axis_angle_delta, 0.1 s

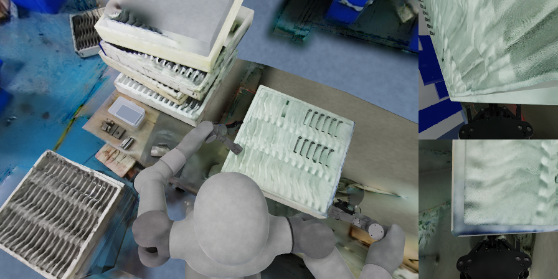R 114 -514 67, 48 27 -83, 86 -32 39, 0. L 534 -103 73, 37 -68 -64, -36 53 -77, 0. Camera 11 49 1256, 36 1 -93, -3 -100 -2

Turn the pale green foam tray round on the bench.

right position: -1.3 2.8 0.0; rotation: 0.73 0.17 0.66 2.5
left position: 0.0 -1.4 0.6; rotation: -0.80 -0.18 -0.57 1.4
